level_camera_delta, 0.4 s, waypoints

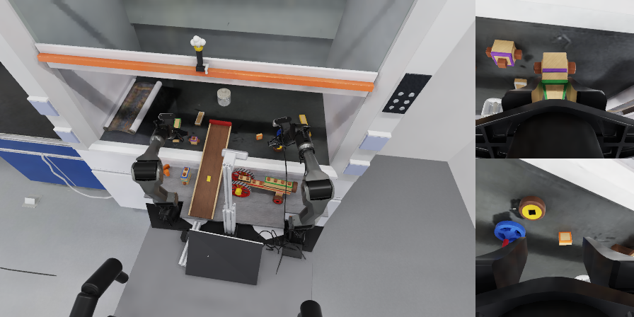R 206 955 769, -17 88 44, -95 -3 -31, 58. L -315 1015 869, 1 80 60, -100 0 1, 31. Camera 1108, 1 82 58, 100 -1 0

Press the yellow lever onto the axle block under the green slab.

R521492553506505501501 L500500500500500500484
